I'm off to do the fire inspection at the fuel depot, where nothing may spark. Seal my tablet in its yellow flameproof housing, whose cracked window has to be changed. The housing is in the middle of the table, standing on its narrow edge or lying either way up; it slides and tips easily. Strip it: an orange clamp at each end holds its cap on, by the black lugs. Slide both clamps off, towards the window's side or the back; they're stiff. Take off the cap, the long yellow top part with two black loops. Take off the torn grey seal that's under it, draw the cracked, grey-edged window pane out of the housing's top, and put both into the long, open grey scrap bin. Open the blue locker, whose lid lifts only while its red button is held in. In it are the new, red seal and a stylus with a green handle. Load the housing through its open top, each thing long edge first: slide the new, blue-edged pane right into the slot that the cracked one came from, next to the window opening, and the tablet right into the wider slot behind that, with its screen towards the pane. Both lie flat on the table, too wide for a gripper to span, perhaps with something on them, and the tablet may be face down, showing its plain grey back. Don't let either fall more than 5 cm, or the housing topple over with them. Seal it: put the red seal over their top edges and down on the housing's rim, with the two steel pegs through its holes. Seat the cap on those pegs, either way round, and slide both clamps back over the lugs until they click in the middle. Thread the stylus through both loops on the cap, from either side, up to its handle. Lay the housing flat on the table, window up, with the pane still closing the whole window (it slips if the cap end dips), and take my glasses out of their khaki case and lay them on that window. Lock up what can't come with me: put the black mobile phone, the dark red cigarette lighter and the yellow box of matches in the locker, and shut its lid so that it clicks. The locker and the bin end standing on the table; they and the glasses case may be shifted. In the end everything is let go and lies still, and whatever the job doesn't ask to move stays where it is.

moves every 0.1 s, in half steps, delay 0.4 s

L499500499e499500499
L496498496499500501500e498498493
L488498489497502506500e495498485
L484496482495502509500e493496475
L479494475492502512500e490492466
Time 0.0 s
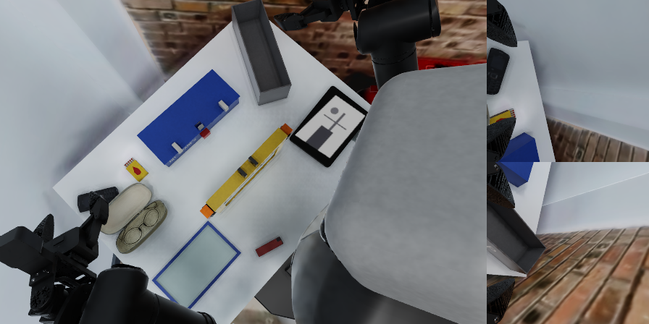C579 R516666383430559539549501587093e588659293 L401669265463560571587497549093e489659189

L475488477494504516500e487490458
L472482474492504517500e486486452
L470480470492504517500e482482448
L471470476494506522500e480478441
L471466476493508523500e479472437
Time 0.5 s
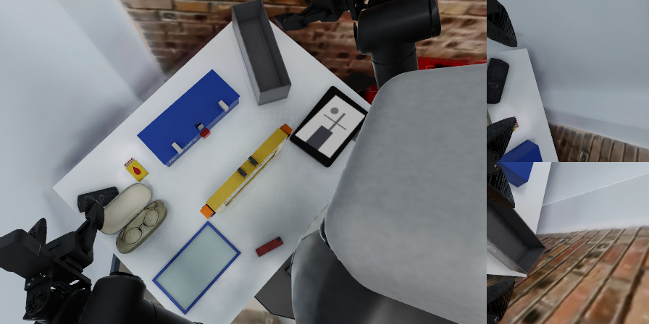C579 R516666383430559539549501587093e588659293 L398668263460559570589504546093e487658184

L474458481493510523500e474466436
L474450487494510524500e473460435
L480442495497512527500e471454433
L489436503497512527500e470446432
L496432513498514526500e466440436
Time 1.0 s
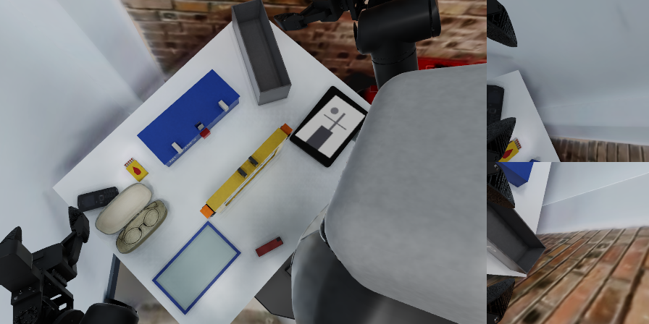C579 R516666383430559539549501587093e588659293 L391661258455555570589522540093e482652170

L507424525503518524500e463434439
L516422533505518521500e462426444
L527420541507518520500e458420451
L539418552509518517500e456416460
L552420561510520512500e455412470
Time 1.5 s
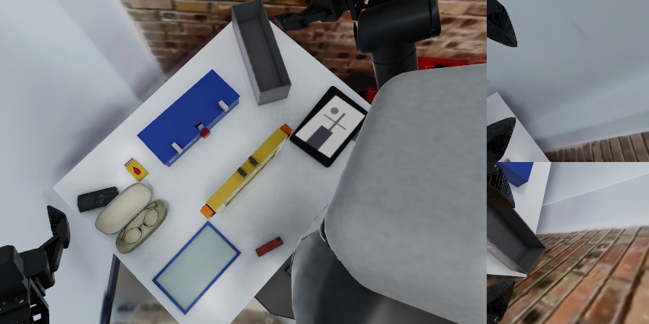C579 R516666383430559539549501587093e588659293 L389645260452545576586542529093e474639154

L564422566513520506500e452408478
L571424570516520504500e451406488
L578430571515518498500e450406501
L586438572515516492500e448406512
L588442575515514487500e447408525
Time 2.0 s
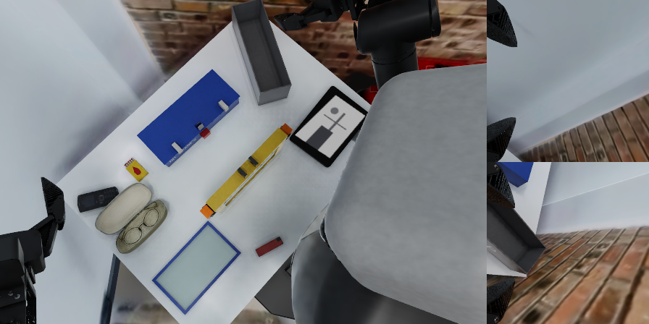C579 R516666383430559539549501587093e588659293 L399624274461530587584550520093e463618144

L590454574513512480500e448412536
L588464572510510477500e450418546
L587476568509506473500e452424559
L584490565504502469500e455432567
L579508561500498465500e458438576
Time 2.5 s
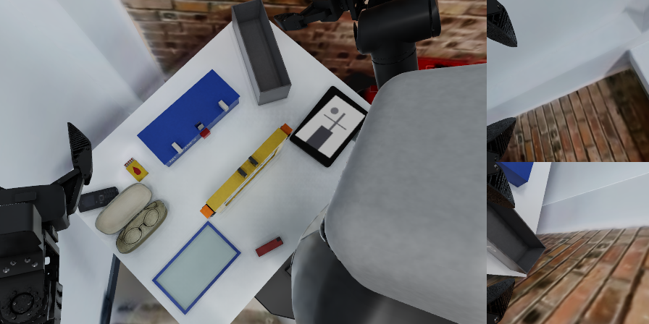C579 R516666383430559539549501587093e588659293 L419606293475518595591539517093e450595146

L578520557495496463500e460448583
L576538550491494462500e466456588
L574550543486490462500e470464592
L575566533480488463500e475474596
L576574523477488466500e480482596
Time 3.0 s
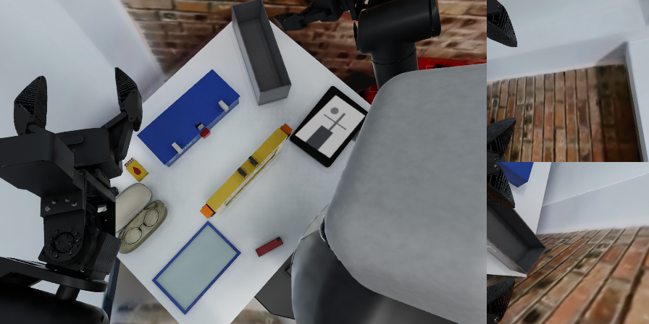C579 R516666383430559539549501587093e588659293 L439602309479519596598509519093e439577163

L577586511472486469500e486488596
L578592498467486470500e492494595
L581594485466486472500e497500592
L579592472465486476500e500506589
L580590462462488479500e505512586
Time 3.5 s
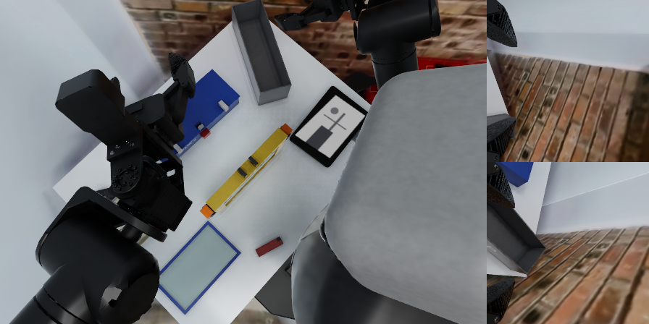C579 R516666383430559539549501587093e588659293 L455618317477542588592479534093e432570186

L578584452461488483500e508514580
L575576447461490486500e512516576
L574568440463492488500e514518567
L564556439466494490500e514518559
L559548438469496493500e517516553
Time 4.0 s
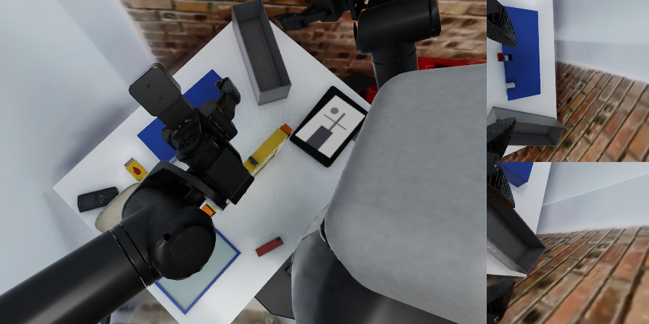C579 R516666383430559539549501587093e588659293 L473643310477574564579475557093e432571208

L551538441471496496500e515516549
L547530445473498497500e515516543
L539522454479498497500e514514535
L529516465484498499500e511510526
L520512472487500499500e508508518
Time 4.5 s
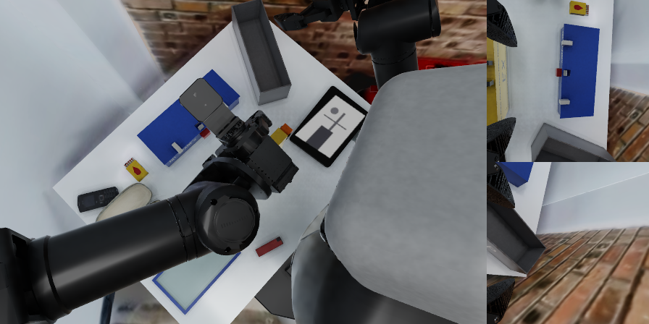C579 R516666383430559539549501587093e588659293 L489659294481592534572489569093e435575224

L513506482493500499500e505504510
L505500494e502502504
L504500498
hold
hold
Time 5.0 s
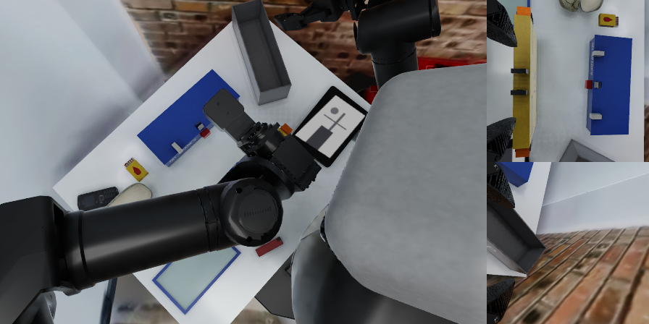C579 R516666383430559539549501587093e588659293 L496664284481597519570500571093e438577231

hold
R487490496511504488475
R477478493523508478475
R460468482527506476480
R460470482526506475492
R458470481526504475500
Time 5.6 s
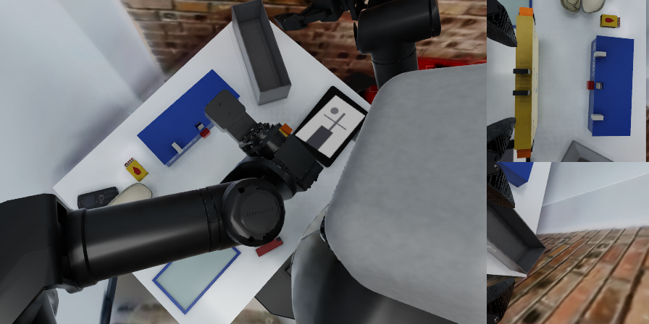C579 R517666384432560541551499586091e588659294 L496664283481597518570500572093e438578232

R460472482529502475500
R466480475529496475500
R470492467527492476500e483506480
R481498464529488477500e511512456
R491510457526482480500
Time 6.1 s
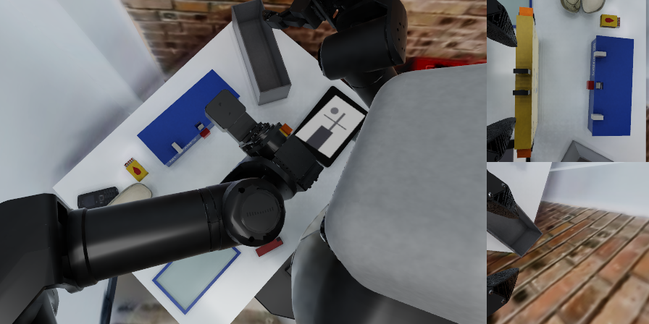C579 R511659382451562562555467577069e587657301 L496664283481597518570500572093e438578232

R504516455523478483500
R509518454522474485500e587498455
R513522453519472485500e601488457
R523526454518472486500
R525524455519472488500
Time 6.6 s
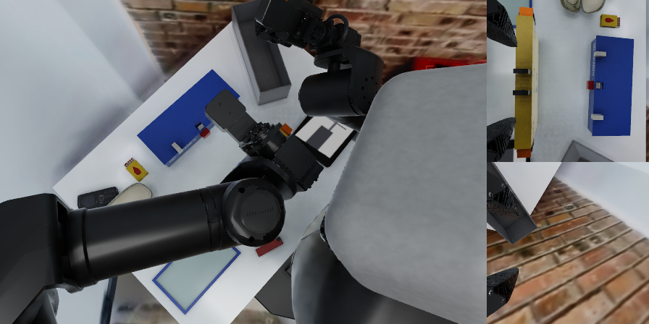C579 R506656374455552573538437568069e590658296 L496664283481597518570500572093e438578232

R528526455519472488500
R530528452519470491500
R533530452521470492500
R539532451521470495500
R540534450520470496500
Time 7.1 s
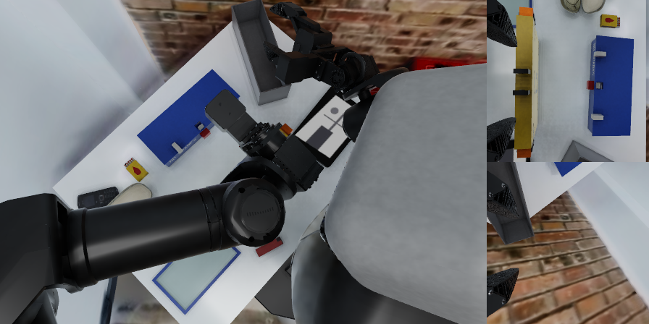C579 R508660363442543569513421560069e617652288 L496664283481597518570500572093e438578232

R547540451520470496500
R547540448518470501500
R550542448517470502500
R550540448517470502500
R534530472510484501500
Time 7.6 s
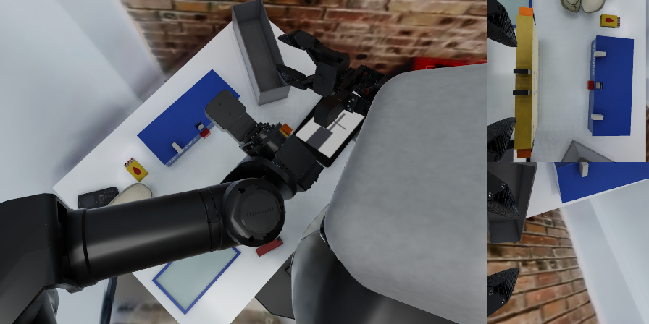C579 R514665349423530557497410543069e643631286 L496664283481597518570500572093e438578232

R531528472510482501500
R535524453515472508500
R531528472510482501500
R530528470511482502500
R533522455516474509500
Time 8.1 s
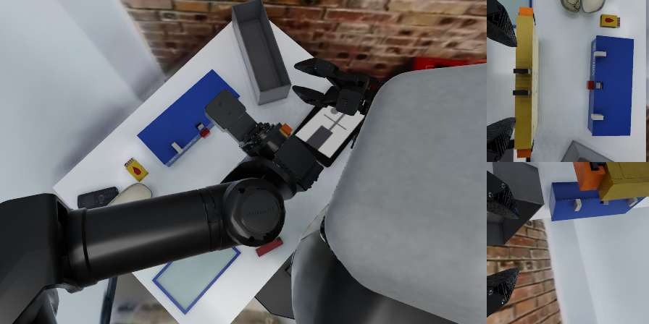C579 R524672337410519540493404528069e653614291 L496664283481597518570500572093e438578232

R530528470509484502500
R524524471509484502500
R525518461510478507500
R527524468510480504500
R515514484506490503500
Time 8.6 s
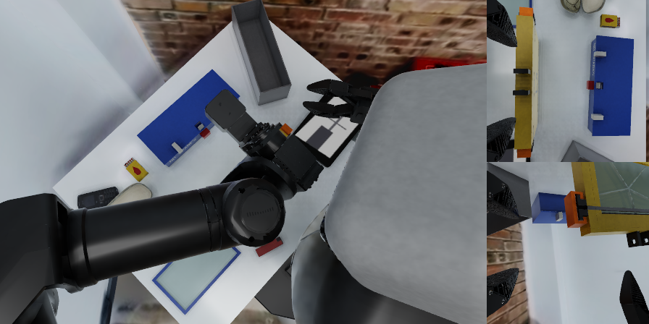C579 R531677327403509523494401515069e653609297 L496664283481597518570500572093e438578232

R511510485504492501500
R512508481506490503500
R513512482506490503500
R511510485503492503500
R508508488503494503500
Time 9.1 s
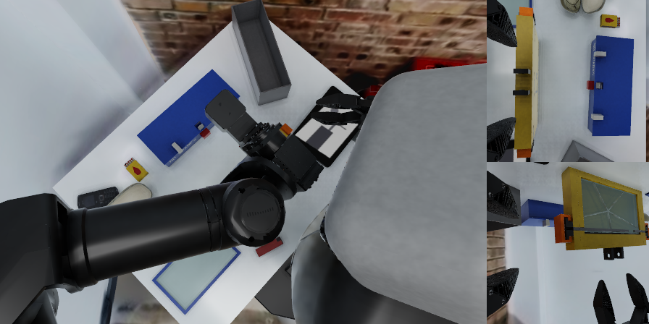C579 R536681320401504510497400507069e652610301 L496664283481597518570500572093e438578232

R507506490504494501500
R507506490503494500500
R507504490501494501500
R507506490503494503500
R504504496
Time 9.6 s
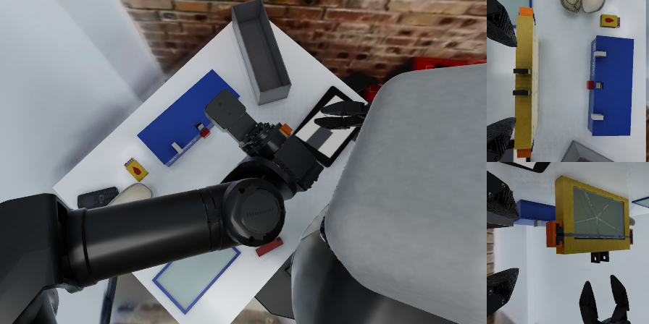C579 R539682316400501502499400502069e652611302 L496664283481597518570500572093e438578232

hold
hold
hold
L501518499500500500472
L501534499500500500472
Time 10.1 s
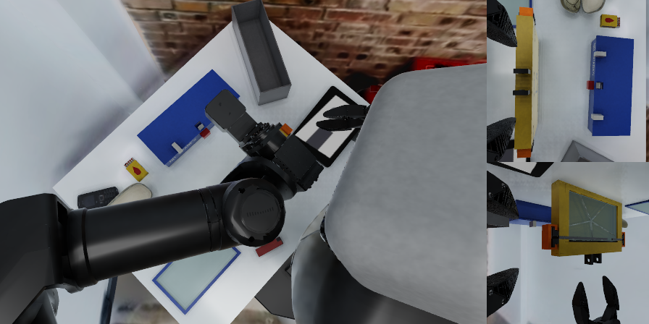C579 R540683314400500498500400500069e651611303 L496664283481597518570500572093e438578232

L501538496499500499477
L499530499500498500490e508496512
L497520500e508490512
L496516499
L497516500
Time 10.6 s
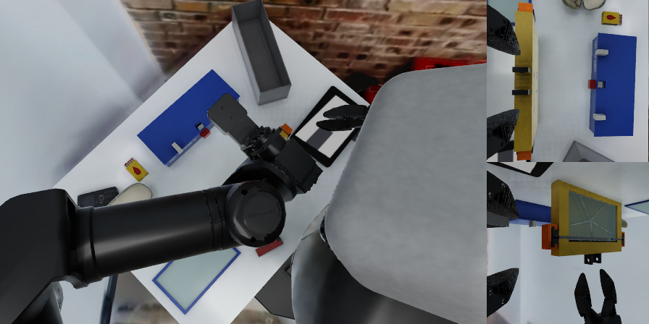C579 R540683314400500498500400500069e651611303 L497668283482597519570500571070e439579233

L496516502
L496514502
L497514500
L499514501
L499512501
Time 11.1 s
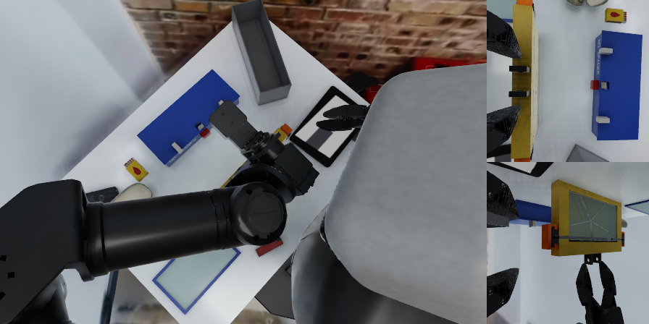C579 R540683314400500498500400500069e651611303 L497673283482596519570500572065e440579235

L499508501500500500460
L497504500500500500460
L496502502500500500460
L497502503500500500460
L497502503500498500460
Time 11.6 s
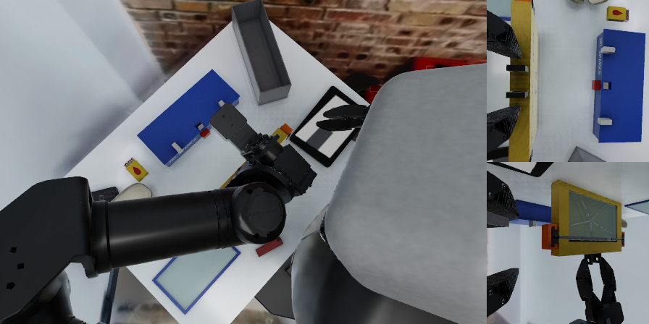C579 R540683314400500498500400500069e651611303 L497675283482597518570500572061e440581236

L497500503500498500460
L499502501
L499502501
hold
hold
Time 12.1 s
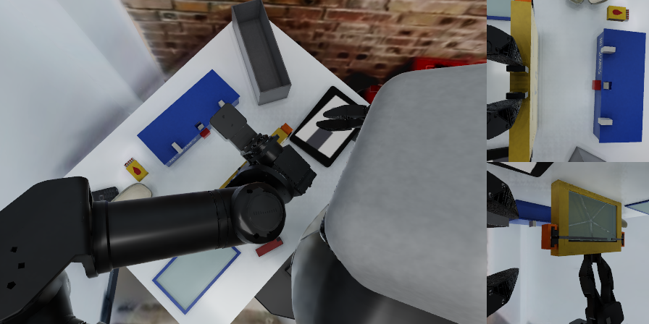C579 R540683314400500498500400500069e651611303 L497676283482597518570500572044e440580235

L499492501500516500490
L499486501500532500490
L494484503500536500490
L491486510501534501490
L489488512503534503490
L491490510504534501490
L491492510504534501490
L491494510503536503490
L491494510501536501490
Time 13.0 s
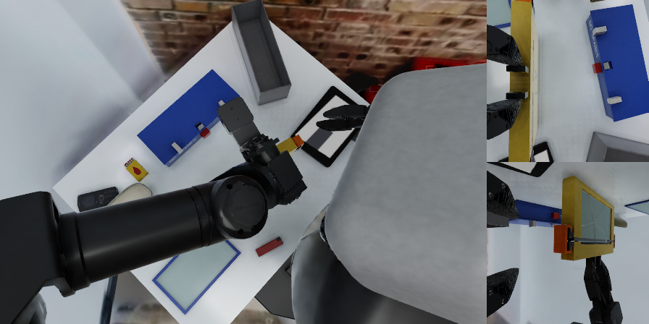C579 R540683314400500498500400500069e651611303 L498674282488597521588500548044e438574230

L491494510501536501490
L489494512504536501490
L492494512503536500490
L492494509501534501490
L492494512503536503490
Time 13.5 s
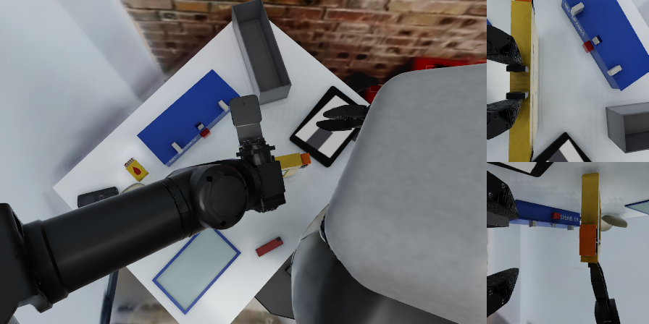C579 R540683314400500498500400500069e651611303 L498674283497597524599500514044e438568227

L495494512501536501490
L495494512501536501490
L495492514504536501490
L496492513503536500490
L499492513503538500490
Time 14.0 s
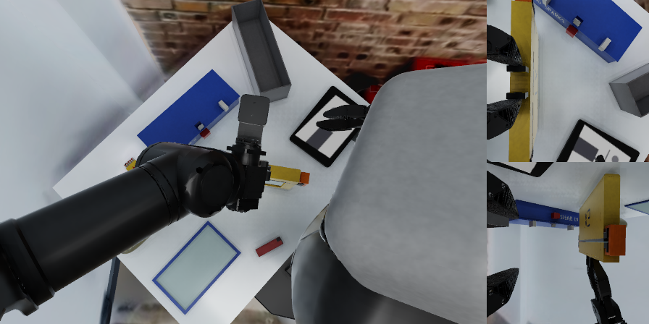C579 R540683314400500498500400500069e651611303 L497674283506597524598499479044e439563226

L498492514503538500490
L499490513503536500490
L501492511503536500490
L501492511503536500490
L501492511503536500490
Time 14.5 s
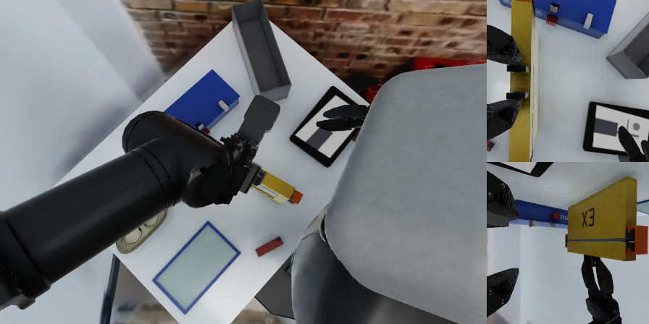C579 R540683314400500498500400500069e651611303 L496674283514597521584499446044e440561227

L501492511503538500490
L500494508503538500490
L503494506501538499490
L503496503500538500490
L502496504500538500490
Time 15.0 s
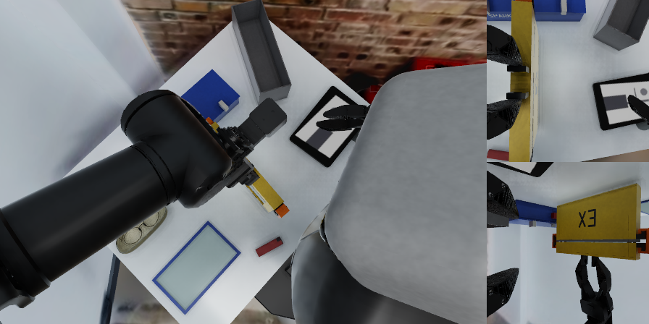C579 R540683314400500498500400500069e651611303 L495674285521597515561499421044e440560227

L500496506501538499490
L497496506503536500490
L496496507501536501490
L497496506500538500490
L498496509500536500490
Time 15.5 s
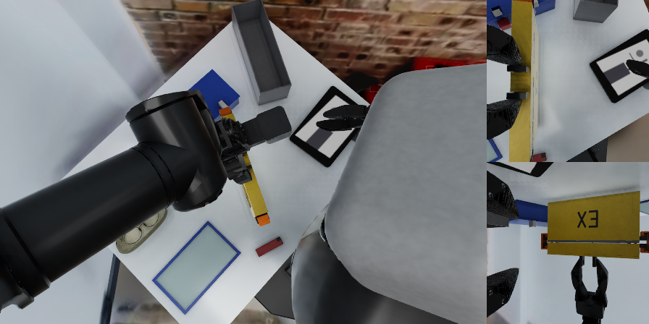C579 R540683314400500498500400500069e651611303 L495673285525597507528499404044e441559228

L495498509501536501490
L496496507503538500490
L497496506501536499490
L496496507500536500490
L498498509500538500490
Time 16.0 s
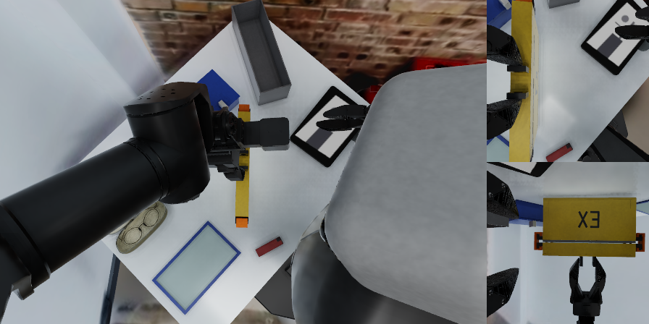C579 R540683314400500498500400500069e651611303 L495673286526597498493499400044e442558229

L499498507500538500490e499520513
L499498507501536499490e498522511
L502496510503536497490
L501494511501538499490
L499494510500538500490
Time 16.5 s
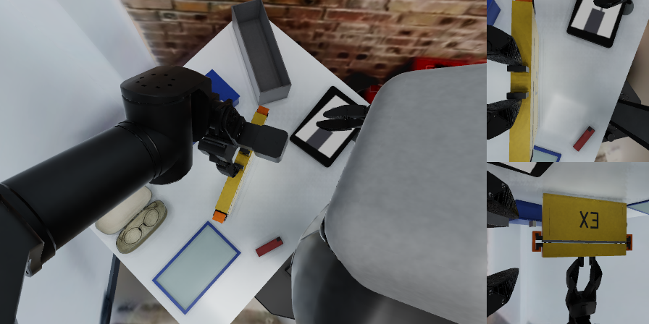C579 R540683314400500498500400500069e651611303 L494673286523597489458499409044e444559233

L502494510501520499490
L503496508e496510499
L504496504
L504494504
L504492504
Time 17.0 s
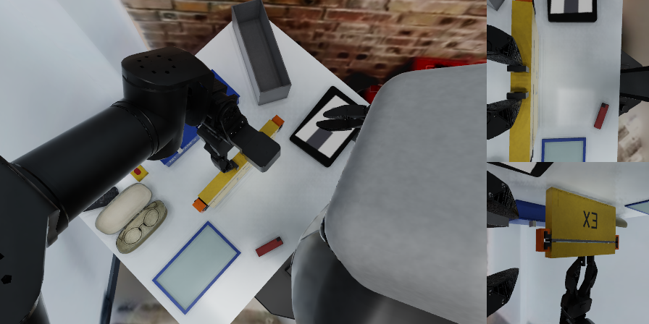C579 R540683314400500498500400500069e651611303 L493674287518597481431499427044e445563237

L503494503
L503494503
L503496500
hold
hold
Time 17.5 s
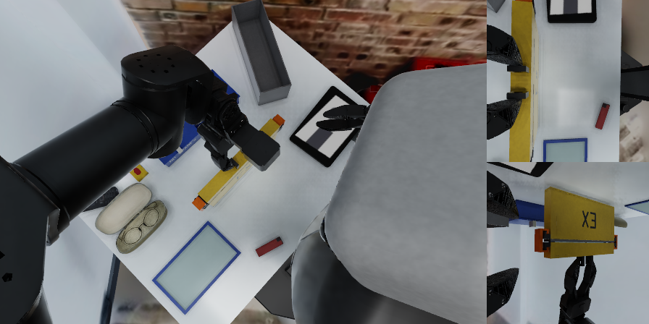C579 R540683314400500498500400500069e651611303 L493673287519597482431500428044e444565237

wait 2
L500506500
L500510500
L500512500
L497512500
L497512500e491522498
L499510501e490526496
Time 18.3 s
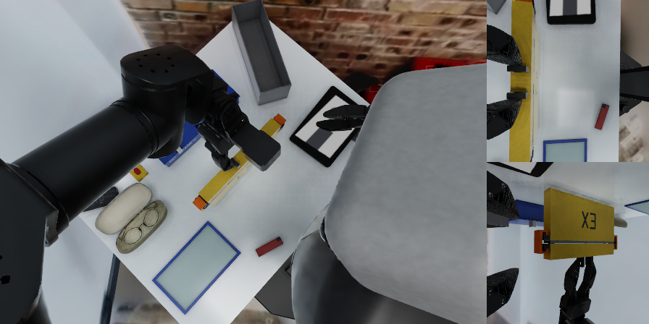C579 R540683314400500498500400500069e651611303 L493673287519596482431500428044e444565237

L501508501
L501508501
L499508501
L497508500
L497508500e496512499
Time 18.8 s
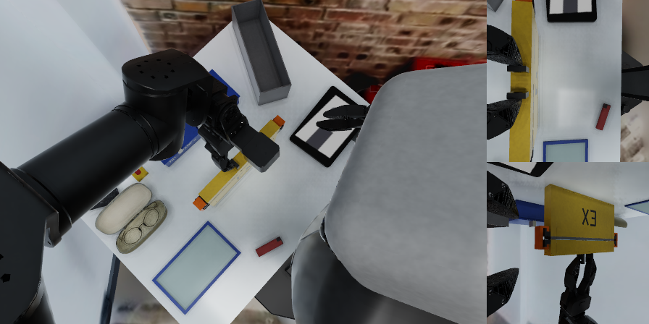C579 R540683314400500498500400500069e651611303 L493675287519596482431500428044e443568237

L497506500e496512499
L500506500
L499506499
L499506499
L499506499
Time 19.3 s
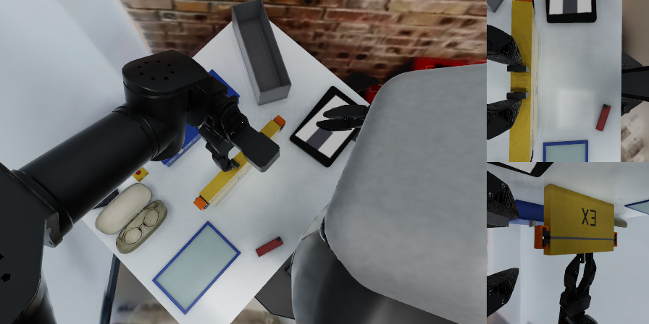C579 R540683314400500498500400500069e651612303 L493676287519596482431500428044e442569237

L500500500
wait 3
R470506497
R442512496
R442506496
R443504497499500501500
R446504497
R453502498
R463500499
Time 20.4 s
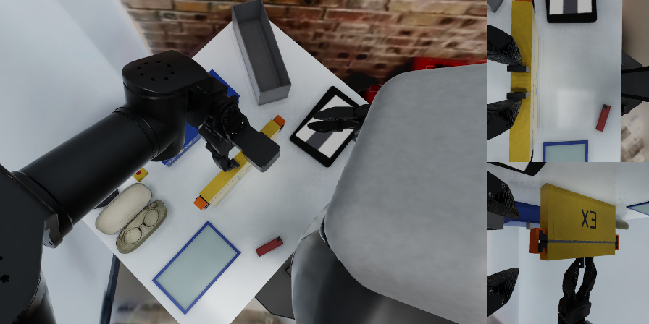C579 R534685314400501498499400500069e649616302 L493676287519596482431500428044e442570236

R470500497
R476500497
R486500498
R487500499
R487500499
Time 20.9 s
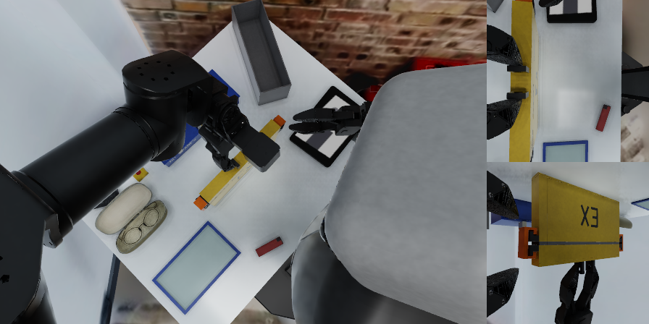C579 R522686313400500498500400501069e645624301 L493676287519596482431500428044e442570236

R487500499
R486500498
R486500498
R489500498
R493500499500498500460
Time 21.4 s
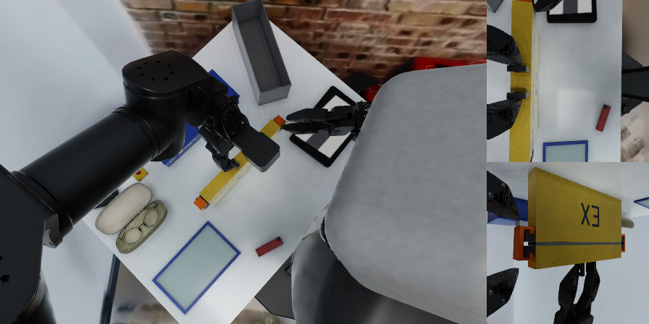C579 R518687313400500498500400501068e644626301 L493676287519596482431500428044e442570236

R497500497500498500460
R500500500501500499460
R500500500499500499460
R500500500500500500460
R500500500500500500460
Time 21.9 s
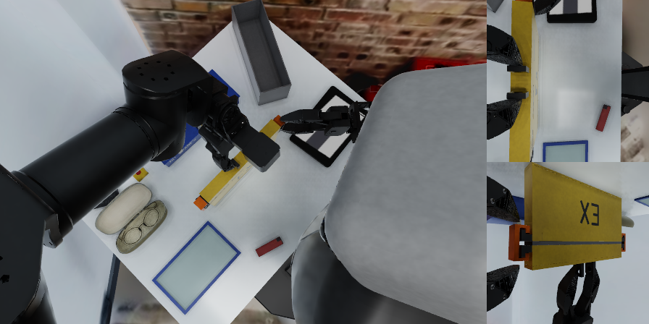C579 R516686313400500498500400501055e643628301 L493676287519596482431500428044e442570236

hold
hold
hold
hold
R511500488
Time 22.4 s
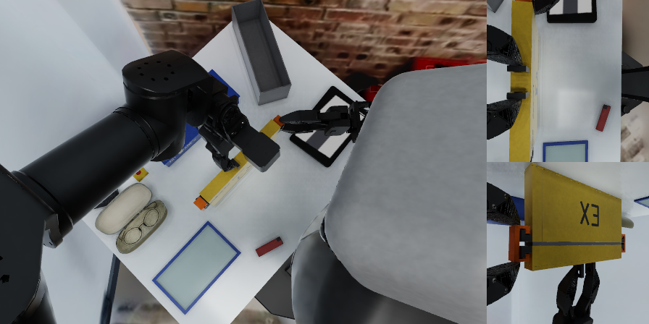C579 R516687313400501498499400501050e643627301 L493676287519596482431500428044e442570236

R522500479
R528500472
R530500470
R544498467496496496490
R558498466490494493490
R541500478493496493490
R539498490485494489490
R550490499475490486490
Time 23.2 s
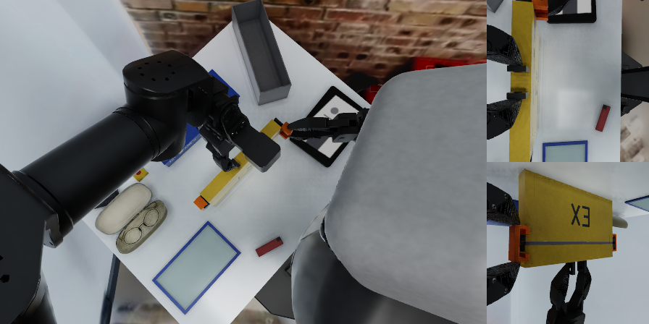C579 R522686308400501497499400502050e646623300 L494676287519596482431500428044e442570236

R557492500472486480490
R554494500472486480490
R544500497474488479490
R534506496473490476490
R521510492475492474490
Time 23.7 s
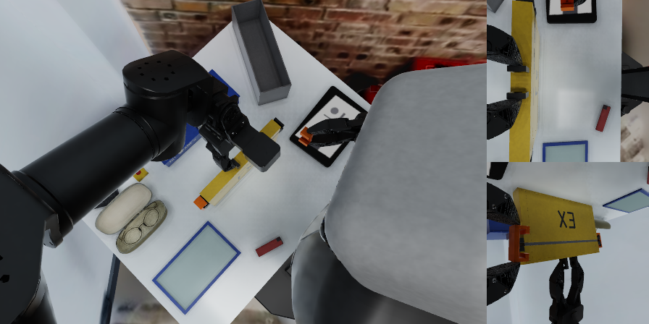C579 R534685304401509490489402518050e649610308 L493676287519596482431500428044e442570236

R512514492476496473490
R504516493478498474490
R498518493479498473490
R491522489480498471490
R485522489479500473490
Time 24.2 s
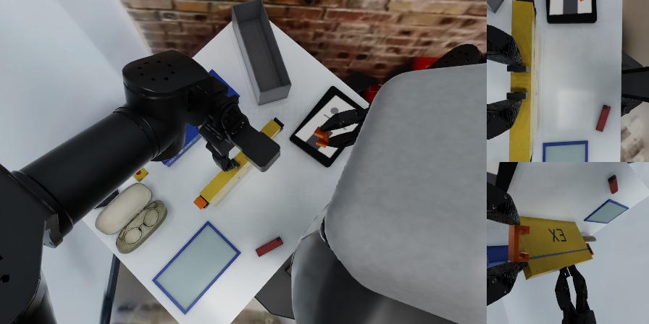C579 R543686303406526477466415540050e646596321 L493676287519596482431500428044e442570236

R481524488480500471490
R480526487480500471490
R477524484480500471490
R477530484482500470490
R474528481482500470490
